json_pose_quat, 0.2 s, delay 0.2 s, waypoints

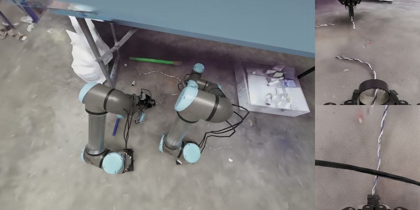R 541 -375 53, 0 0 -100, 93 37 0, 2. L 455 -51 23, 3 -82 -57, -100 -4 0, 44. Camera -12 22 1068, 39 -9 -92, -12 -99 5
{"right": {"position": [0.541, -0.375, 0.053], "rotation": [0.001, -0.563, -0.826, 0.000], "gripper": 0.002}, "left": {"position": [0.455, -0.051, 0.023], "rotation": [0.320, 0.642, -0.612, 0.333], "gripper": 0.044}}

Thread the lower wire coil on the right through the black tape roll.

{"right": {"position": [0.470, -0.266, 0.048], "rotation": [0.000, -0.608, -0.794, 0.000], "gripper": 0.000}, "left": {"rotation": [0.319, 0.640, -0.614, 0.333], "gripper": 0.005}}
